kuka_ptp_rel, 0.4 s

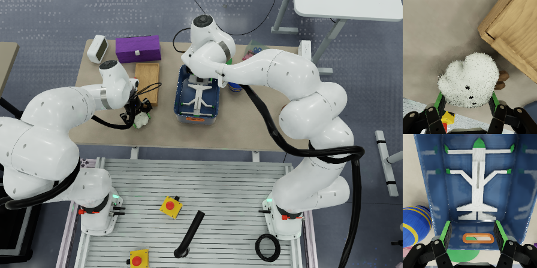R joints 7 24 35 -97 -15 115 -129, 526 -26 122, -2 -1 -100, 7 100 -1, 77. L joints 4 -11 -22 -152 -25 130 -37, 344 250 19, -20 -17 -96, 64 -77 0, 74. Camera -184 -23 1149, 39 0 -92, 3 -100 2

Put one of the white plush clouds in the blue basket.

R: PTP_REL {A1 -6.49, A2 -2.99, A3 -1.03, A4 1.87, A5 2.32, A6 -3.61, A7 -6.16}
R: GRIP(89.4)
L: PTP_REL {A1 -0.10, A2 -2.78, A3 0.44, A4 1.07, A5 0.28, A6 -3.78, A7 -0.69}
L: GRIP(33.6)
